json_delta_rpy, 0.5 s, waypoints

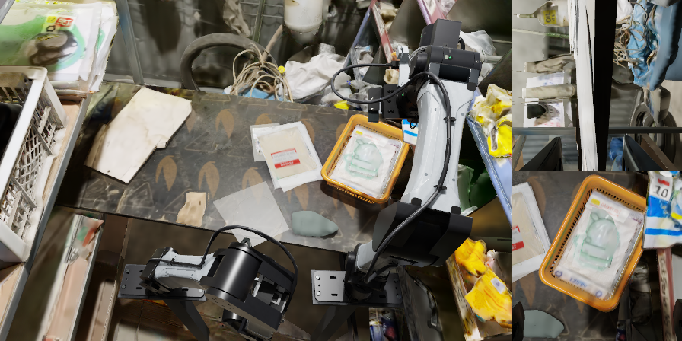R 281 -280 311, 47 -2 -88, -1 -100 2, 98. L 96 36 6, 99 -9 -14, -14 -1 -99, 40. Camera -255 -11 883, 56 3 -83, 4 -100 -1

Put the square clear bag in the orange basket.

{"right": {"position": {"x": 0.2, "y": 0.0, "z": 0.2}, "rotation": {"roll": 0.0, "pitch": -0.1, "yaw": 0.0}}, "left": {"position": {"x": 11.4, "y": 6.6, "z": 30.1}, "rotation": {"roll": 2.6, "pitch": -1.1, "yaw": -0.3}, "grip": 0.00}}
